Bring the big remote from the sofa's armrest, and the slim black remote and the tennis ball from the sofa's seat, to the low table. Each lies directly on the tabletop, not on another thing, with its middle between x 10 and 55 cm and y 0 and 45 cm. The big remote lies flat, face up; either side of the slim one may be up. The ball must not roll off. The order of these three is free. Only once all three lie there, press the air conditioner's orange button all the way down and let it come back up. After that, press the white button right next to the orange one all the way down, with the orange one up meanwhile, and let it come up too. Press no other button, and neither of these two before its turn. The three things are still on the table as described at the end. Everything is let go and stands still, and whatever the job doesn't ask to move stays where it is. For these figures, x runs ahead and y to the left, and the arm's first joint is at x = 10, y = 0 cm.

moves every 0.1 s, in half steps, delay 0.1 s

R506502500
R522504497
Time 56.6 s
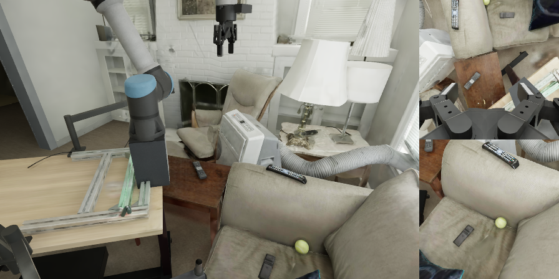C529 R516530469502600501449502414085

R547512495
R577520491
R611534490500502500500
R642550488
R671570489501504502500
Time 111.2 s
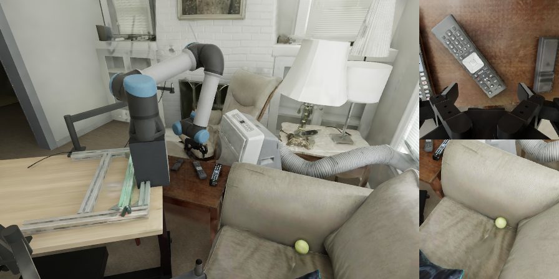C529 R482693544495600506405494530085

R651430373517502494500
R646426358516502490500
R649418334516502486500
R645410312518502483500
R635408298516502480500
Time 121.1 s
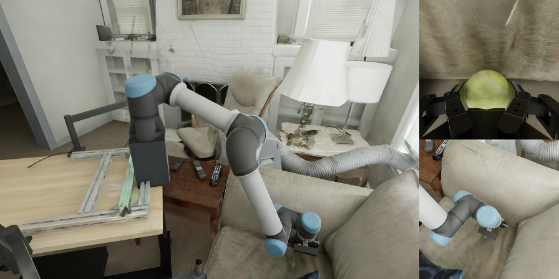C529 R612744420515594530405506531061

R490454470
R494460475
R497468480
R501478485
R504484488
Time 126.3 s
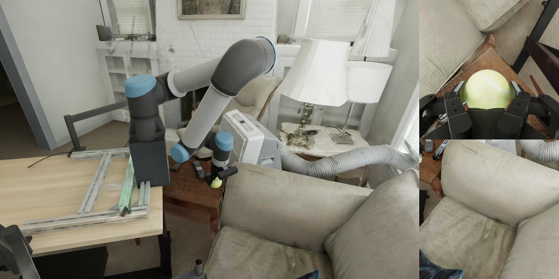C529 R508677460490596526414505449061

R495536605502482499490
R485552649502474499490
R466566687504468501490
R439576715504462501490
R408584734505458503490
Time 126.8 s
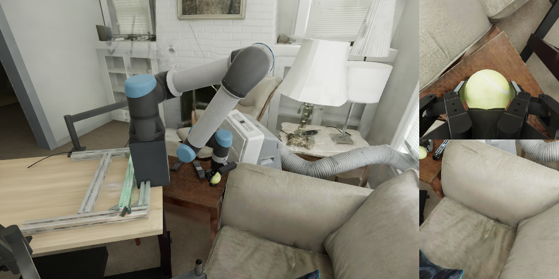C529 R506684480487596525421506439061

R416566682504466501490
R389570683505466503490
R363572677505464503490
R332576677506460504490
R358562637506468504490
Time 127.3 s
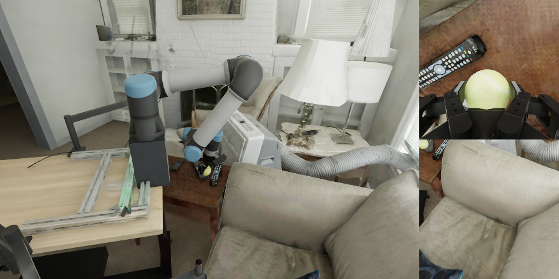C529 R493693506482595524433506426061

R344562625506468504490
R339558605504470505490
R335556592504470505490
R345550573504474505490
R376540552504480505490
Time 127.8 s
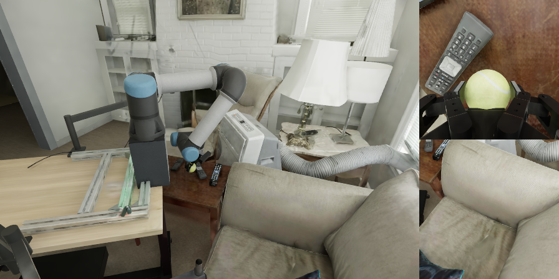C529 R470702525476594523446507416061

R416528533501486504490
R449518517501492504490
R472510510
R485506505
R492506503
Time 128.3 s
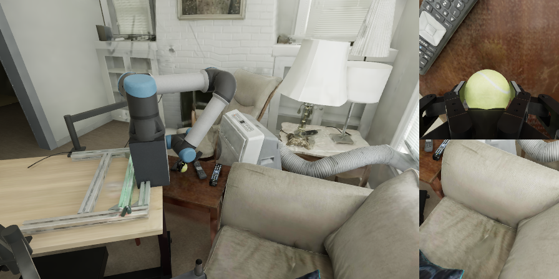C529 R458706530473594522452507412061

R494504502
R496504501
R496504499
R497502499
hold
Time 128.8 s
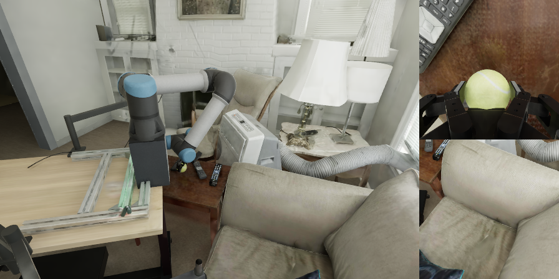C529 R457706531473594522453507412061

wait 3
R503510501
R502522499
R502532499
R502532499
R502528499
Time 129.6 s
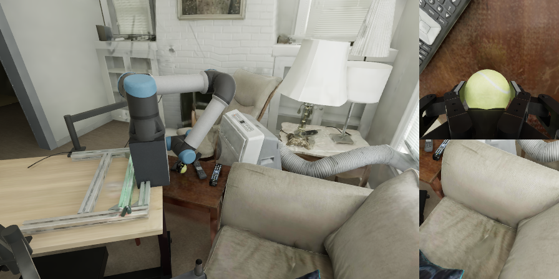C529 R457708531473594522453507412061

R500522500
R500518500
R500512500500500500525
R500508500500500500525
R500504500500500500525
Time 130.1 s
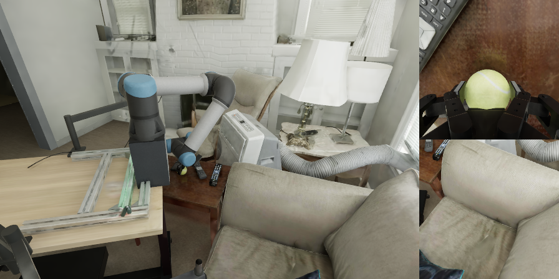C529 R457712531473594522453507412061

R500502500500500500525
R500502500500500500524
R500500500500500500509
hold
hold
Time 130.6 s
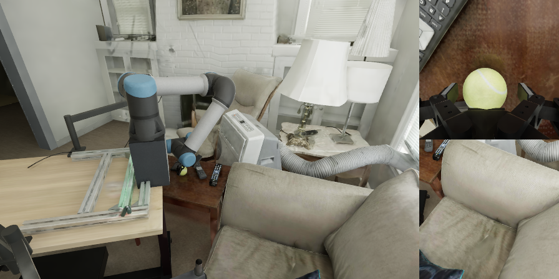C529 R457712531473594522453507412085

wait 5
R503488497
R507478496
R510466492
R512462492
R511458494
R509454495
R506452498
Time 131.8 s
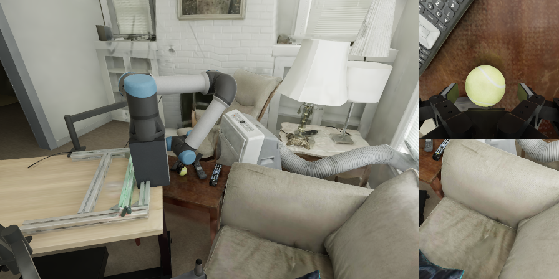C529 R458707530472594522453507412085

R504450499
R504458499
R502468499
R502480499
R502488499
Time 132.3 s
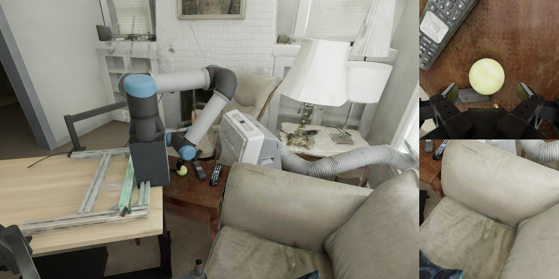C529 R458701529472594522453507412085

R504494501
R504496501
R504496501
R502498499
R502498499
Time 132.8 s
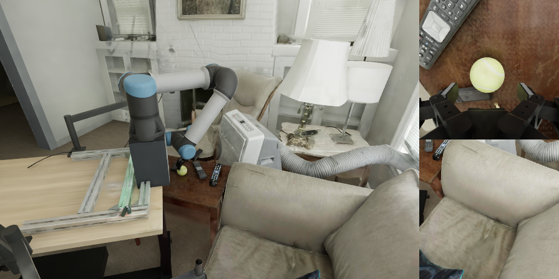C529 R458700529472594522453507412085

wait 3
R508500506497502499500
R535500522495506497500
R573494547490514495500
R618482581485524492500
R660460617481532487500
R691426653478542484500
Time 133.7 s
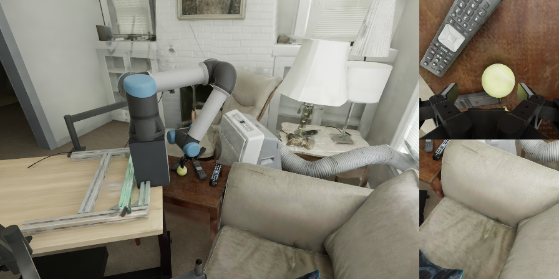C529 R466699534475595520448504415085

R654432630483534487500
R661396652484538484500
R659358672485542482500
R626378641489534485500
R625342658490538484500
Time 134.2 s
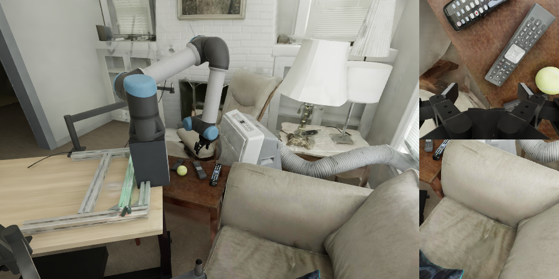C529 R491687555486598514432501426085

R614318662492540484500
R585350627496532487500
R574334627497532486500
R559342613497528486500
R544366593499522490500
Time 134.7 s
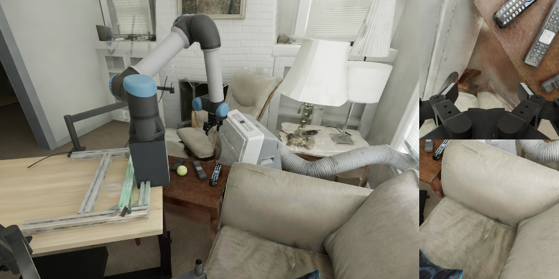C529 R508662578497599512419505441085

R529402566499516492500
R516438541501510496500
R508466525
R504482513
R503492509
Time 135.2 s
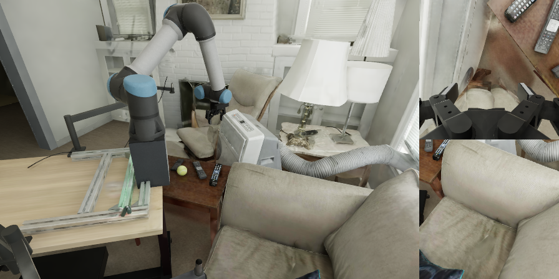C529 R511650585501599511416507447085

R500496506
R500498506
hold
hold
hold
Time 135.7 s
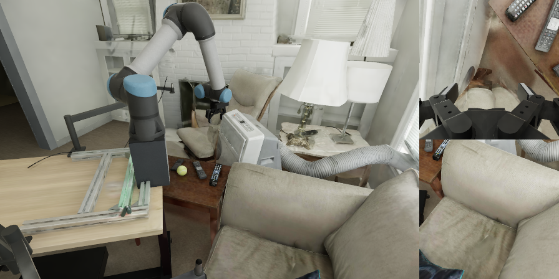C529 R511649586501599512415507447085

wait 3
R508502506497502499500
R534502531497506497500
R569500566496514493500
R605496604494524489500
R635490636496532487500
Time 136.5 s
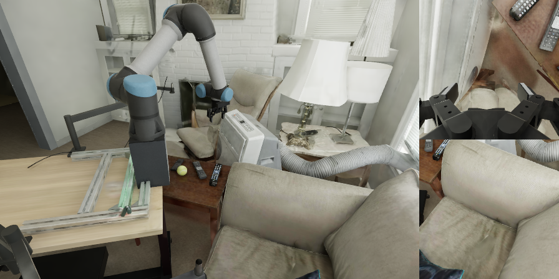C529 R517649591504599510414509450085

R650480658494538483500
R652472664496540482500
R642464657496540482500
R620464637497536484500
R588470603498528488500
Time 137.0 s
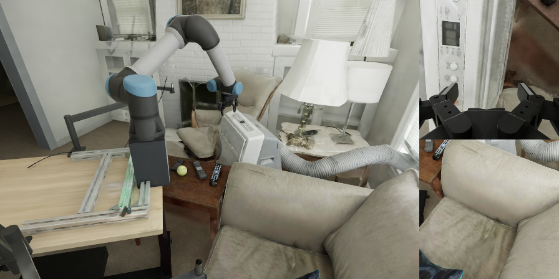C529 R539644615514599507407516467085

R556482566499518492500
R531492536499510496500
R514500516
R504504507
R501506502
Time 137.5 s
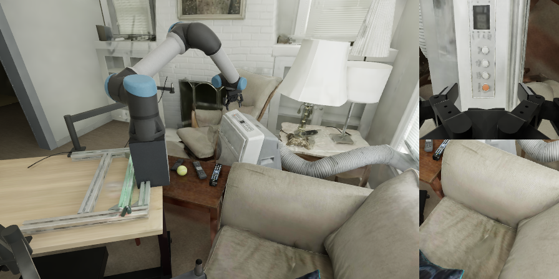C529 R546641623518598505405519474085

R500508500
R499508498
R499506498
R499504498
hold
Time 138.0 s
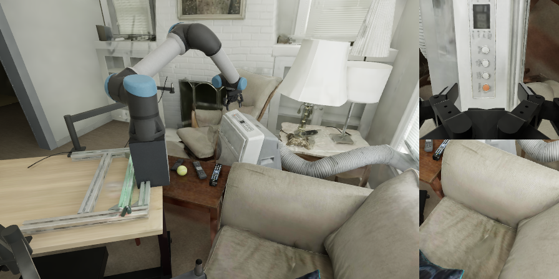C529 R546642623518598505405519475085

hold
hold
hold
R501506508500500500460
R503514516500500500460
R503520522500500500460
